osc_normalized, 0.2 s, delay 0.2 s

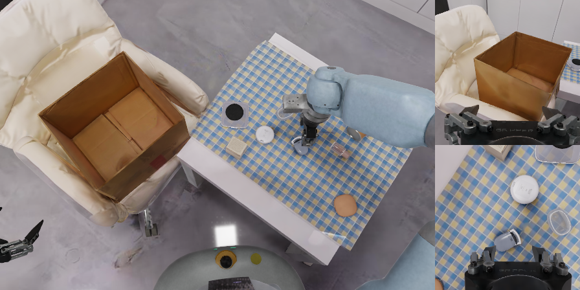R 470 -266 79, -3 -4 -100, 99 -11 -2, 62. L 294 454 257, 75 -32 -59, -38 -93 2, 104. Camera 171 18 1075, 28 -3 -96, -10 -99 0

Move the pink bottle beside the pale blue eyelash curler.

[-0.050, -0.143, 0.001, -0.005, -0.006, -0.224, 0.01, 0.000, 0.000, 0.000, 0.000, 0.000, 0.000, -1.00]
